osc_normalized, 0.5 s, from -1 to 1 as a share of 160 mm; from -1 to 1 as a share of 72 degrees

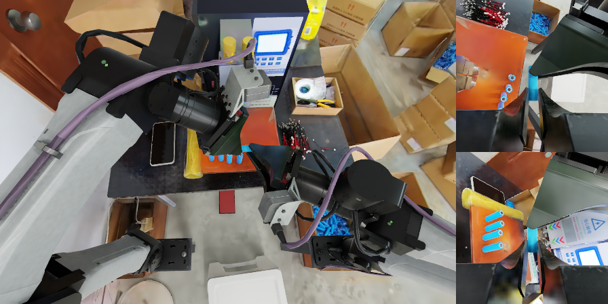R 195 13 253, 43 90 -9, 49 -15 86, 13. L 204 46 265, -1 -77 -63, -94 -21 27, 13. Camera 28 70 642, 40 -1 -92, -2 -100 1

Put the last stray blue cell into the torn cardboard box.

[0.000, 0.000, 0.000, 0.000, 0.000, 0.000, -0.15, 0.000, 0.000, 0.000, 0.000, 0.000, 0.000, 1.00]
